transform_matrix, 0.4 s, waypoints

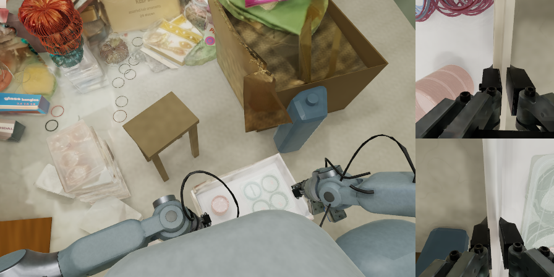R 233 -356 153, 28 2 -96, -11 99 -1, 9. L 198 -27 160, -1 -29 -96, -11 95 -29, 7. Camera 90 0 1186, 36 -11 -93, -30 -96 0
right matrix: -0.954 -0.107 0.280 0.233 -0.105 0.994 0.024 -0.356 -0.281 -0.007 -0.960 0.153; gripper: 0.009
left matrix: -0.994 -0.108 -0.012 0.198 -0.100 0.952 -0.290 -0.027 0.042 -0.287 -0.957 0.160; gripper: 0.007

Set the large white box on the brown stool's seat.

right matrix: -0.952 -0.108 0.288 0.247 -0.103 0.994 0.033 -0.233 -0.290 0.002 -0.957 0.255; gripper: 0.000
left matrix: -0.994 -0.107 -0.009 0.211 -0.100 0.954 -0.281 0.095 0.038 -0.279 -0.960 0.259; gripper: 0.000
